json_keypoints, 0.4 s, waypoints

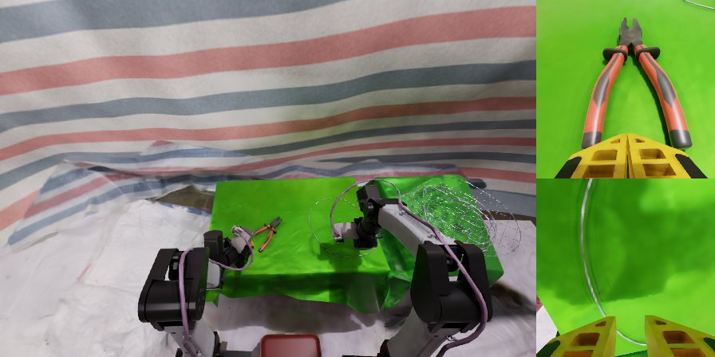R 351 -217 48, 14 0 -99, 99 0 14, 18. L 350 156 10, 68 -54 -49, -63 -78 -1, 0. Camera -54 67 790, 68 3 -73, 4 -100 -1
{"right": {"points": [334.3, -216.7, 166.6, 332.7, -217.2, 45.1, 370.2, -217.0, 50.5]}, "left": {"points": [268.5, 221.4, 69.2, 343.7, 148.3, 10.0, 356.4, 163.8, 10.3]}}

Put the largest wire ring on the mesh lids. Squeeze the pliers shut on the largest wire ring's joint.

{"right": {"points": [327.0, -204.3, 151.5, 321.5, -205.7, 30.1, 359.3, -203.6, 34.3]}, "left": {"points": [272.4, 215.4, 60.3, 346.3, 141.6, 0.4, 359.0, 157.0, 0.4]}}
